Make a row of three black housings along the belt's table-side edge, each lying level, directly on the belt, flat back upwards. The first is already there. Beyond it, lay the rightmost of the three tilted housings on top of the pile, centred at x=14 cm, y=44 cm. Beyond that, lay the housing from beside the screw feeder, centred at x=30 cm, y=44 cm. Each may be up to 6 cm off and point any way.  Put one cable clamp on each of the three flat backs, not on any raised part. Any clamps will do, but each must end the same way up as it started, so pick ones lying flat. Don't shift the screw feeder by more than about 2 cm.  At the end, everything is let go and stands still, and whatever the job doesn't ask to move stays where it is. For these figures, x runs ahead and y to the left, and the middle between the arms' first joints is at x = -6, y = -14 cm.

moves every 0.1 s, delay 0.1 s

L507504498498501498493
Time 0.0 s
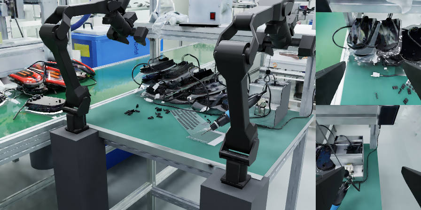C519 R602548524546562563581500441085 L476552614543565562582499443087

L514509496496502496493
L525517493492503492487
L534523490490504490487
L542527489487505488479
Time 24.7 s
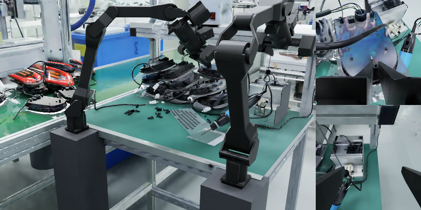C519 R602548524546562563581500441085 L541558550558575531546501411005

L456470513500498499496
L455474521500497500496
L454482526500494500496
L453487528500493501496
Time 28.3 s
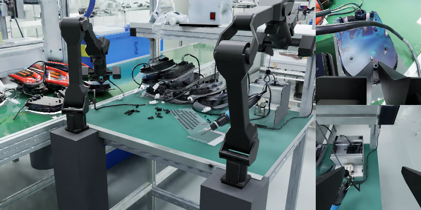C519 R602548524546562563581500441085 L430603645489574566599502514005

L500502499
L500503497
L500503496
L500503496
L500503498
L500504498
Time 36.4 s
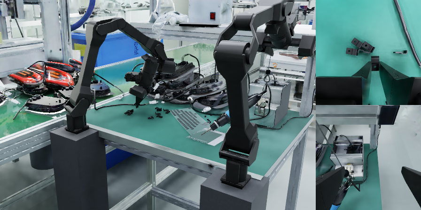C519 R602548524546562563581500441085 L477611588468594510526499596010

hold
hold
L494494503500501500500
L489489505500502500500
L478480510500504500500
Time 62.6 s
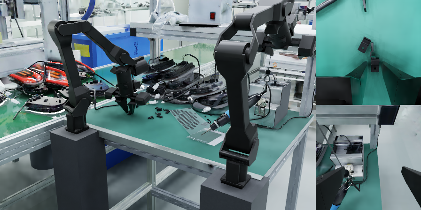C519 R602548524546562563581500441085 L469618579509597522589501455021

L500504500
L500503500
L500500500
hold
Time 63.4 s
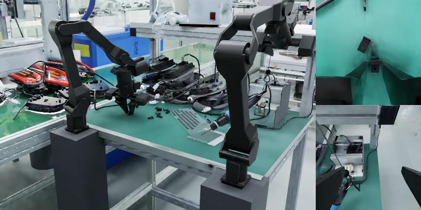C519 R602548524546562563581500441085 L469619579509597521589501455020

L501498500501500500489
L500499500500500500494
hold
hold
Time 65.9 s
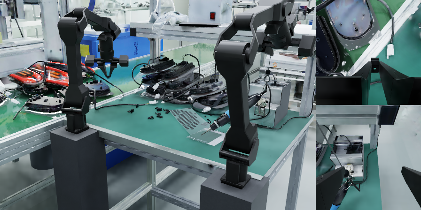C519 R602548524546562563581500441085 L439589628494594532599502512010

L472486548503483500500
L472486548503483499500
L472487548503483499500
L472488547503483499500
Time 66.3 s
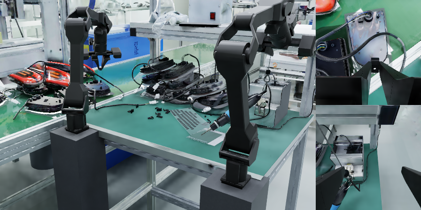C519 R602548524546562563581500441085 L427584647487593534594501535010

L477508540499485499500
L481528533495487497500
L490542518492492496500
L497544507492495495500
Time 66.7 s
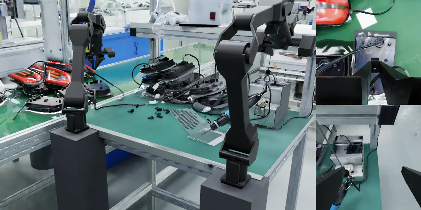C519 R602548524546562563581500441085 L418593659483595526585501552010

L500533502494498496500
L500524501496499497500
L500510501
L500503500
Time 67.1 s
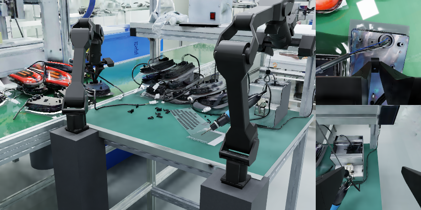C519 R602548524546562563581500441085 L418604660487597520584500554010

hold
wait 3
L500502500
L501503500
L501505500
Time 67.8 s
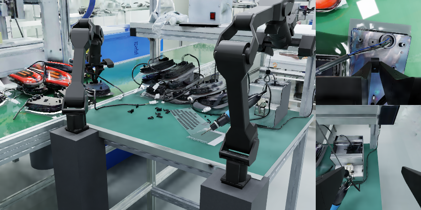C519 R602548524546562563581500441085 L419604660487597520584500554010

L501504500
L500504500
L500505500
L500504500
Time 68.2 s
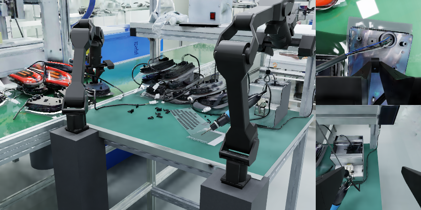C519 R602548524546562563581500441085 L419606660488597520584500553010

L500505500
L500505500
L500505500
L500505500
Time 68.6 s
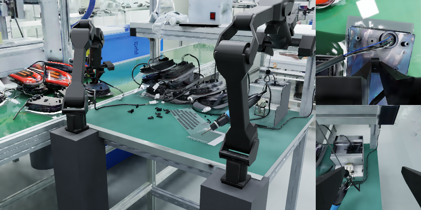C519 R602548524546562563581500441085 L419608660488597520584500554010

L500504500
L500503500
L500504500
L500505500
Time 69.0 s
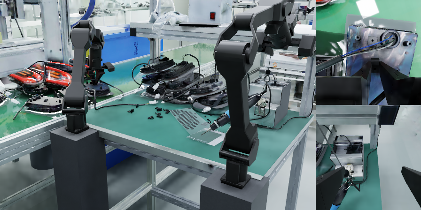C519 R602548524546562563581500441085 L419609660488597520584500554010

L500504500
L500500500
hold
hold
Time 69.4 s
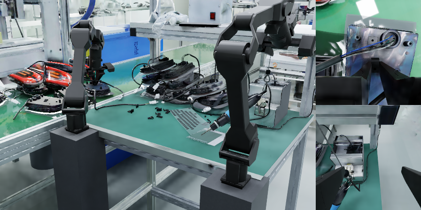C519 R602548524546562563581500441085 L419609660488597520584500554010

hold
L500500501500500500512
L500499500500500500512
L500500500500500500508
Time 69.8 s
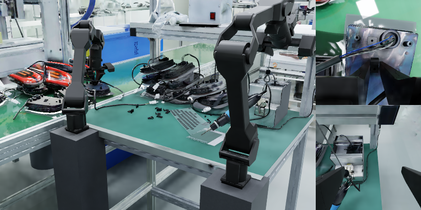C519 R602548524546562563581500441085 L419609660488597520585500553024

hold
hold
hold
L500490500
L500482499
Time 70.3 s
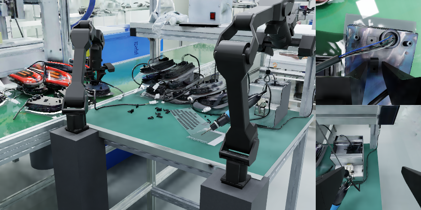C519 R602548524546562563581500441085 L419607660488597520585500553022

L500466499503501502500
L500455499506501503500
L501450498509502505500
L501450498510502506500
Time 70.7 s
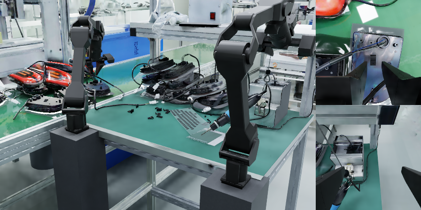C519 R602548524546562563581500441085 L419590659483594528585500552022

L501463498508501505500
L500475499505501503500
L500489499
L500496500
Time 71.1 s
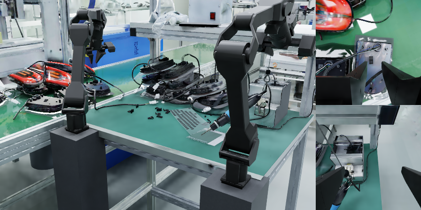C519 R602548524546562563581500441085 L420581659480592534586500551022

hold
hold
hold
hold
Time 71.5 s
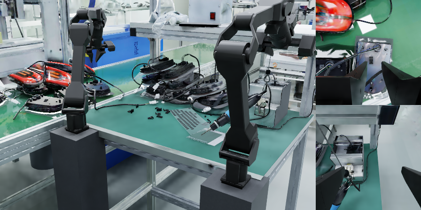C519 R602548524546562563581500441085 L420581659480592534586500551022

hold
hold
hold
hold
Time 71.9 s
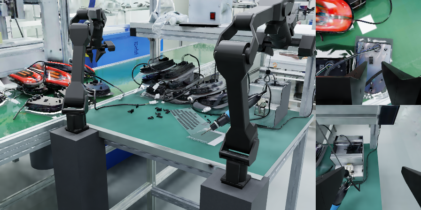C519 R602548524546562563581500441085 L420581659480592534586500551022

hold
hold
hold
hold
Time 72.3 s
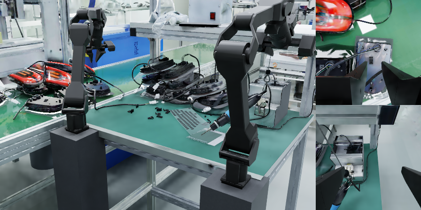C519 R602548524546562563581500441085 L420581659480592534586500551022

hold
hold
hold
hold
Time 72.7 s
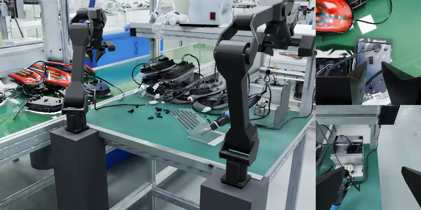C519 R602548524546562563581500441085 L420581659480592534586500551022

done
